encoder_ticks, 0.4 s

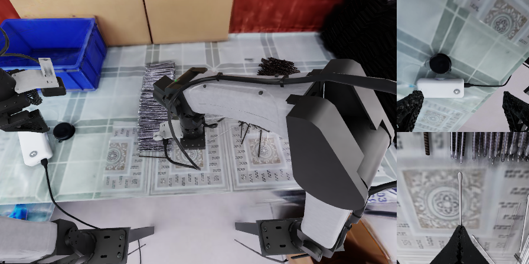R joints 45 120 87 -61 0 -44, 262 -9 37, -5 -4 -100, 100 -1 -4, 1. L joints 17 99 92 -83 0 77, 296 366 179, -1 0 -100, -88 -48 1, 93. Camera 50 -3 549, 44 -4 -90, -5 -100 2
2563,3408,3035,1359,2047,1542,1,2239,3172,3089,1106,2048,2927,93

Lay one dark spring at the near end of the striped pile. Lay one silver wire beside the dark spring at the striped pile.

2568,3373,3042,1348,2047,1553,0,2239,3172,3089,1106,2048,2927,94
